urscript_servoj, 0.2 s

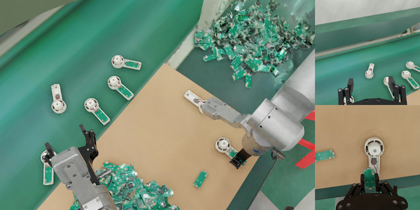R joints 68 37 -111 -123 145 1 -72, 202 -85 56, -1 0 -100, 11 -99 -1, 18. L joints 20 14 1 -120 -11 23 -4, 467 219 215, 96 -15 -24, -16 -99 -2, 71. Camera 219 182 804, 29 -25 -92, -65 -76 0
servoj([1.1886, 0.6505, -1.9369, -2.1451, 2.5324, 0.0228, -1.2585]) # right
rq_move(188) # right
servoj([0.3425, 0.2359, 0.0096, -2.0955, -0.1984, 0.4017, -0.0624]) # left
rq_move(0) # left

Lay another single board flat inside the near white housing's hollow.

servoj([1.1945, 0.6809, -1.9431, -2.1488, 2.5255, 0.0427, -1.2434]) # right
rq_move(235) # right
